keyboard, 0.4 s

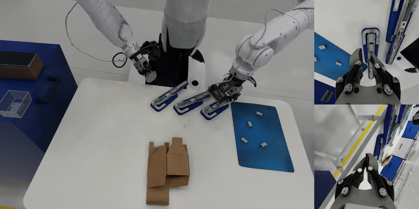R -7 699 654, 57 63 -52, 47 -78 -42, 0. L 282 660 496, -22 96 -15, -53 1 85, 17. Camera 729, 2 81 59, 100 -3 0

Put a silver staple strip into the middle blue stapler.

L> d39 r7 s36 k2 e2 l2 z4
